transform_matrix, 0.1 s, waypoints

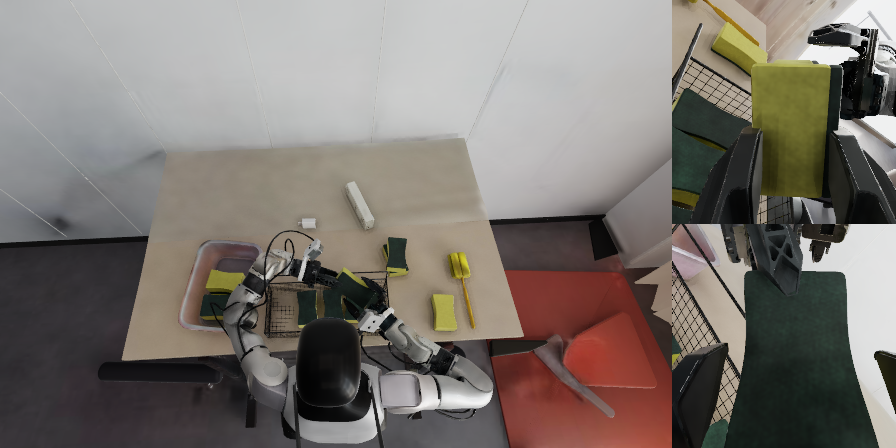R 252 -46 183, 72 70 -4, 55 -53 65, 78. L 278 -1 187, -19 -96 -22, -75 0 66, 28. Camera -82 -21 1110, 50 3 -86, 3 -100 -2
right matrix: -0.426 0.552 0.717 0.252 0.487 -0.528 0.696 -0.046 0.763 0.645 -0.044 0.183; gripper: 0.078
left matrix: 0.637 -0.747 -0.190 0.278 -0.290 -0.004 -0.957 -0.001 0.714 0.665 -0.219 0.187; gripper: 0.028

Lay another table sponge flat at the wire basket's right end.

right matrix: -0.423 0.558 0.713 0.257 0.487 -0.524 0.699 -0.040 0.764 0.643 -0.050 0.181; gripper: 0.079
left matrix: 0.637 -0.746 -0.193 0.278 -0.290 0.000 -0.957 -0.001 0.714 0.666 -0.216 0.187; gripper: 0.009
